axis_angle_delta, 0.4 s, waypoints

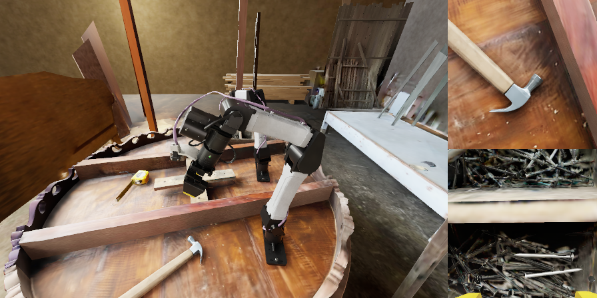R 190 -560 140, 15 2 -99, 3 -100 -1, 41. L 277 270 305, 48 1 -88, -1 -100 -1, 94. Camera 149 713 663, 7 -87 -48, -100 -8 0

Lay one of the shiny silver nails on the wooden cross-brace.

right position: 12.2 10.2 -1.0; rotation: 0.00 0.01 1.00 22.8; gripper: 3.7
